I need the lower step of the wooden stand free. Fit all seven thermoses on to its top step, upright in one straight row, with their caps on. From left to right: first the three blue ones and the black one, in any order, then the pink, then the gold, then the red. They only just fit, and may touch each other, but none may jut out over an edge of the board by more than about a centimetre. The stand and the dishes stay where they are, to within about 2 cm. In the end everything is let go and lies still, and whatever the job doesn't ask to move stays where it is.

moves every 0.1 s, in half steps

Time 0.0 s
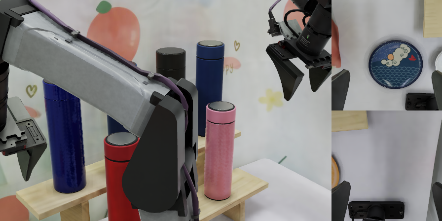C521 R575579492470586541582501558087 L435583390473589537577497563087

L507496508505500504500
L512492517511500508500
L529480537526498519500
L547456558539496532500
L558436579552498544500
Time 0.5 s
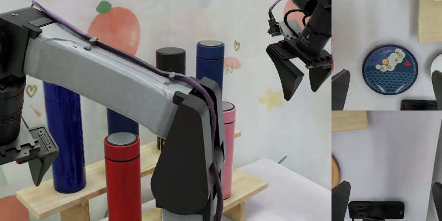C521 R575579492470586541582501558087 L440585393468585542576497565087

L556422592561498551500
L549426595564496551500
L539426597567496548500
L532426597567494548500
L527420590564488551500
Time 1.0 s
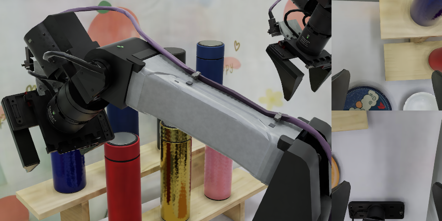C521 R575579492470586541582501558087 L455579409451557566579497562087

L526414582564484551500
L523406575566480552500
L506408552562476547500
L491416531557474541500
L478424526542478527500
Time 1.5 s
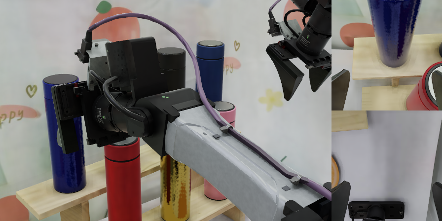C521 R575579492470586541582501558087 L463575422439526575577499563087

L477430533531484516500
L477442540521494508500
L474452541515500504500
L478454529515500504500
L491448516516502505500
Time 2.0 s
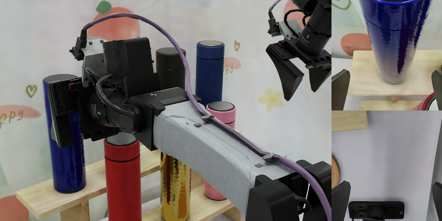C521 R575579492470586541582501558087 L459575429437525573575499566087

L498438503520500507500
L499436502521502508500
L500438503520502507500
L500440503518502509500
L500446503517502508500
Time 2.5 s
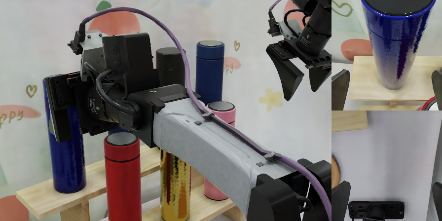C521 R575579492470586541582501558087 L458571429436520574575497566087

L502462501512502507500
L501482498506500502500
L502494497
L501498498
hold
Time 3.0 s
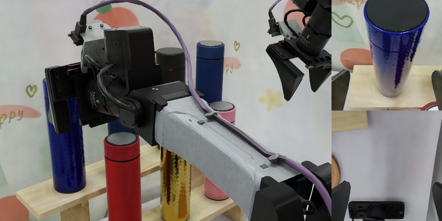C521 R575579492470586541582501558087 L458567429436516575576495565087

hold
L501504498
L501506498
L501506498
L501506498
L501506498
L501506498
L495508506
L489512514495500496500
L473520535492500494500
L461528555486500492500
L455536563484500491500
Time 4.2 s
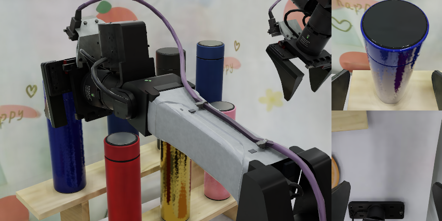C521 R575579492470586541582501558087 L455567434436519575576496565087

L453540562486500489500
L462532547489500492500
L469518534492500494500
L480514520495500496488
L486516512495502496488
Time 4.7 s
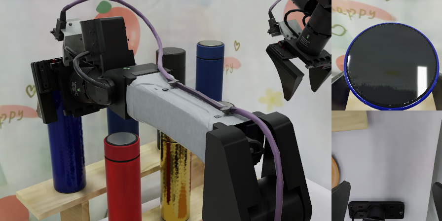C521 R575579492470586541582501558087 L450570441437524574575496566083

L491520508495502496493
L491520508495502496500
L491520508495502496500
L491520508495502496500
L492518507495502496460
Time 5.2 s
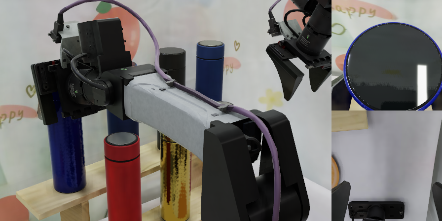C521 R575579492470586541582501558087 L449572442438526574576496565069

L496510505497500498460
L499504502497500500460
L500504500497500500460
L500504500497500500460
L501488498
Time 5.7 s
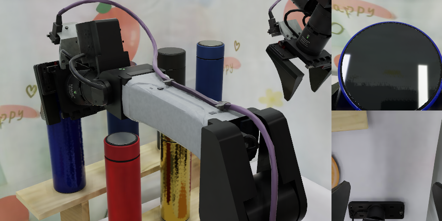C521 R575579492470586541582501558087 L449572442438527574576496565064

L500470497
L489468492492500497490
L476466485489500492490
L453466462497500498490
L439466444505500504490
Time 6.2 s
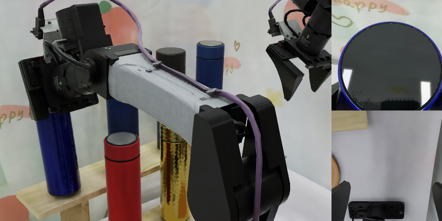C521 R575579492470586541582501558087 L442572439439538570574495567064

L454460448513504512490
L478446466519506522490
L504446491519512522490
L514446501517512520490
L514446505516510519490
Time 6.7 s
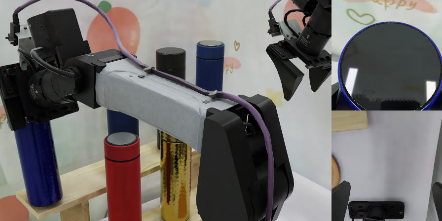C521 R575579492470586541582501558087 L437573432439537570574495567064

L509446502516506519490
L507446500516504519490
L507446500516502519490
L504448501515502516490
L500450503514502515490
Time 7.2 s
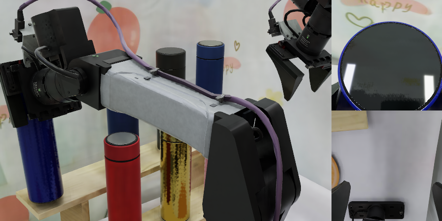C521 R575579492470586541582501558087 L438569432439533572575496566064

L497464508510502513490
L495478506507500508490
L495490504
L498498503
hold
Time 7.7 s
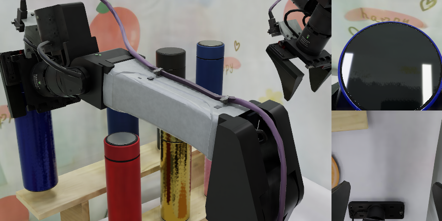C521 R575579492470586541582501558087 L438565433438527574576496565064

L499504502
L500504500
L500504500
L498504499
L498504499
L498504499
L500504500
L498504499
L498516499
L498526499
L500538500
L500536500
L500520500
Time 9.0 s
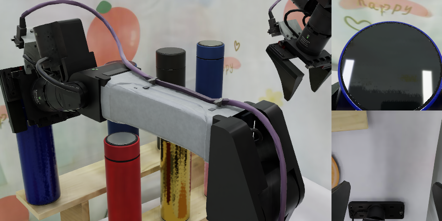C521 R575579492470586541582501558087 L437572433438529573576496565064

L500510500504498505490
L500510500
L500510500
L501510498
L502510497
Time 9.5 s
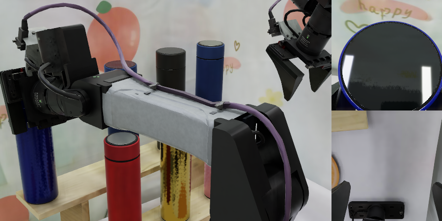C521 R575579492470586541582501558087 L437572433437526574576496565064

L502510497
L502510497
L502510497
L501510498
L501510498
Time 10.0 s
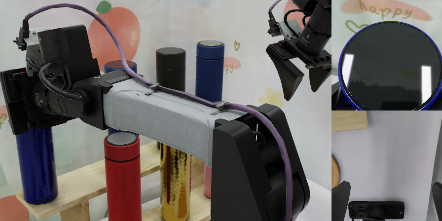C521 R575579492470586541582501558087 L437572433437525573575497566064

L501510498
L501510498
L501510498
L501510498
L501510498498500496515
L501510498498502496515
L501508498498502496514
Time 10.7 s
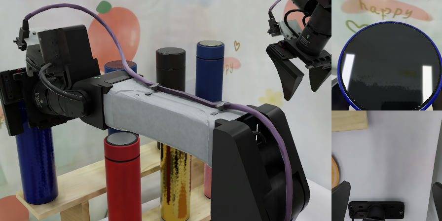C521 R575579492470586541582501558087 L437572433437525573575497566077

L501508498
L501508498
L503508500
L503508500
L516510485496502495500
L530514470493502492500
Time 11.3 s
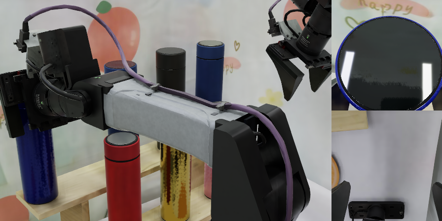C521 R575579492470586541582501558087 L438574432437528573575496566078

L550500447495502494500
L563484430
L583476440
L600478458500502500500
L600490503502502501500
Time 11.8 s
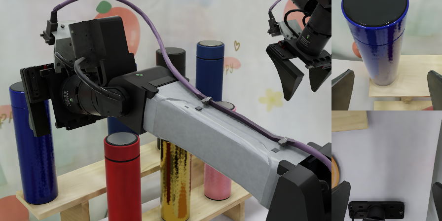C521 R575579492470586541582501558087 L454567422439525575577497564078

L594502538502498501500
L578506556506488499505
L564504558510478497505
L559496557517472498505
L557488563521468498500
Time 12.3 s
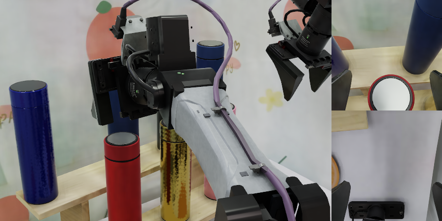C521 R575579492470586541582501558087 L476567434444523580581496558083

L548486559521468498500
L540484553522468497500
L511484546517472500500
L495480546513478500500
L479482544505488504500
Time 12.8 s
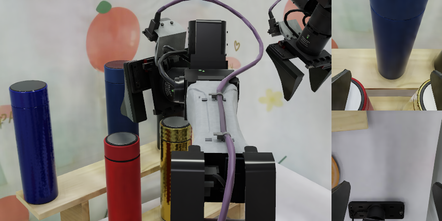C521 R575579492470586541582501558087 L487570445438521575576494564084

L478478546501498506500
L481474531504500505500
L488472523506500505500
L496472519508502503500
L497474518508502503500
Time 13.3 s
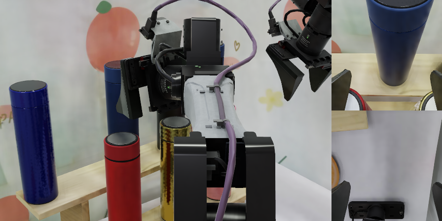C521 R575579492470586541582501558087 L484571448436522574575497566084

L497476518506502502500
L497476518507502500500
L496478515507500500500
L498488509
L499496504
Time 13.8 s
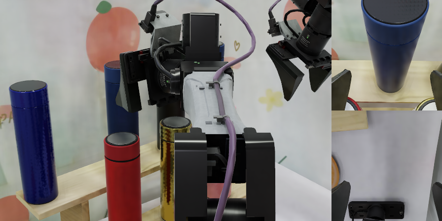C521 R575579492470586541582501558087 L484568450437519575576495565084

hold
hold
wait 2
L494502508497500500500
L488506516
L473512535492500497500
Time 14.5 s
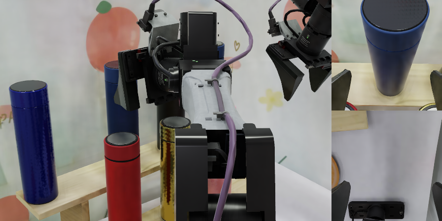C521 R575579492470586541582501558087 L483567451436519575575495566084

L464520548491500496500
L461522555490502493500
L465530553490504493500
L476524542492506494500
L483518532494506495500
